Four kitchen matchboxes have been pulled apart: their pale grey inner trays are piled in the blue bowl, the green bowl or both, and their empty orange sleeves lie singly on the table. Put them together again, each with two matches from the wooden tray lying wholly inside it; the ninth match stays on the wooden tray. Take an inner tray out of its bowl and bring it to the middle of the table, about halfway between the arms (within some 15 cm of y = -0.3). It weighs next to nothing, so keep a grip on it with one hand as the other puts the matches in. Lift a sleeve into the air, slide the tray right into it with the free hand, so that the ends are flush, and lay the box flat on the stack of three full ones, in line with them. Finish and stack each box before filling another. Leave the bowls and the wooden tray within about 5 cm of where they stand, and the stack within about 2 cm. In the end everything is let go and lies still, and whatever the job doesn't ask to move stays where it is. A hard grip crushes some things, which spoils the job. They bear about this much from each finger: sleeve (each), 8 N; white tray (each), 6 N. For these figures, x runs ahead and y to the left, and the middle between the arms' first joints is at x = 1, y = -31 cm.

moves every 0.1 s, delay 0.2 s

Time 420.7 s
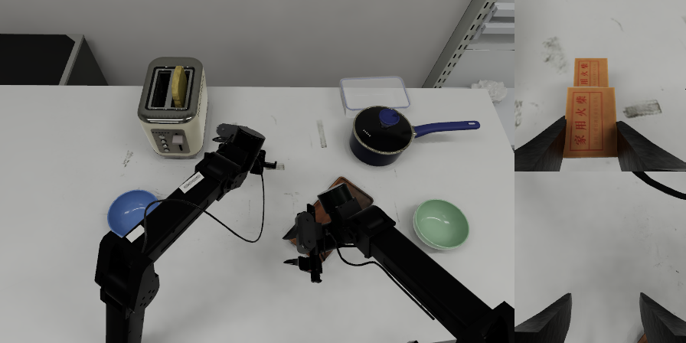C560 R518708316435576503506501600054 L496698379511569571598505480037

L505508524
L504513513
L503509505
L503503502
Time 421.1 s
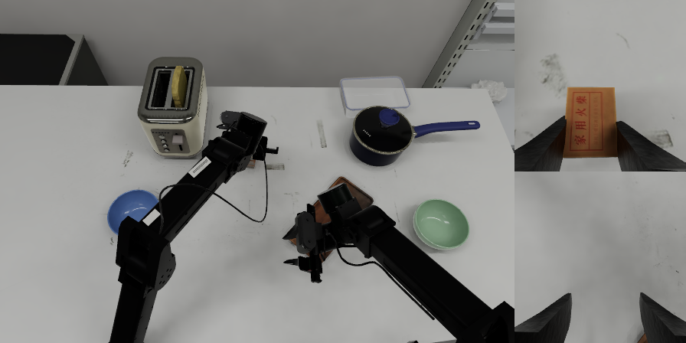C560 R518708316435576503506501600054 L497701390509569571598505482037

L503499501
L502501500
L502501500
hold
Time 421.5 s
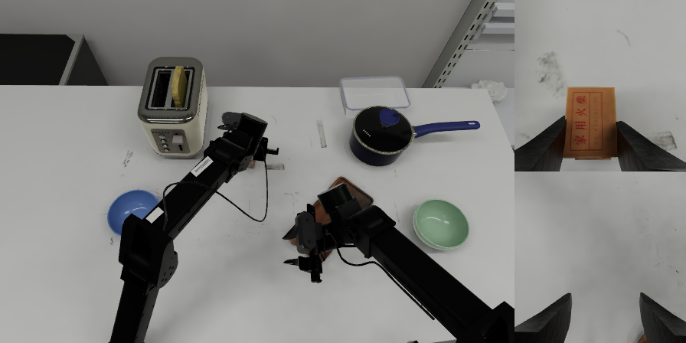C560 R518708316435576503506501600054 L498703391510569571598505482037

L502500499499502499514
L502500499499502499514
L501499500499502500509
L500499500
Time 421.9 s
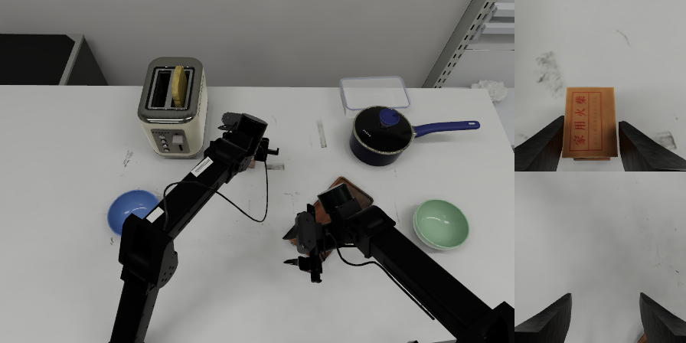C560 R518708316435576503506501600054 L498704391510569571598505481045

hold
hold
hold
hold
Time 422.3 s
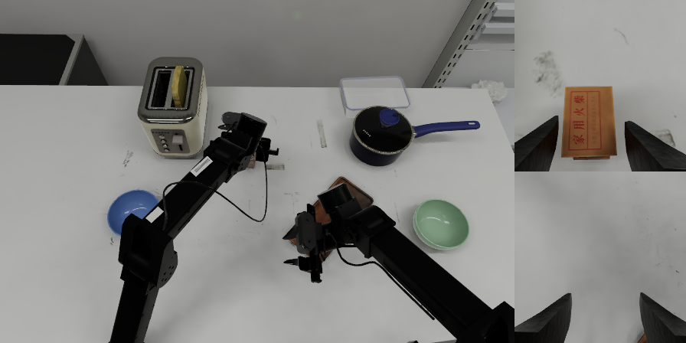C560 R518708316435576503506501600054 L498703390511570571598505480049

L498490490
L496481479
L495467472
L496458471
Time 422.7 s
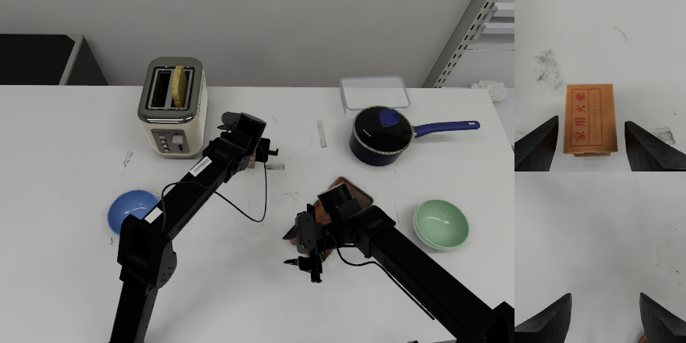C560 R518708316435576503506501600054 L497702389511570570598505480049

L495466476
L495474482
L497486491
L498494495
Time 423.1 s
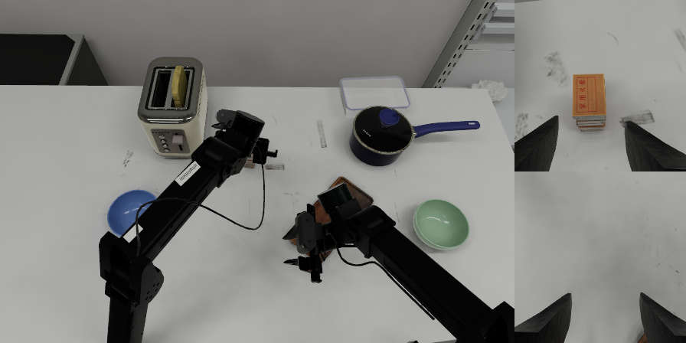C560 R518708316435576503506501600054 L496688380512570570597505478049

L498498498
L499498499
L499498499
L498498499
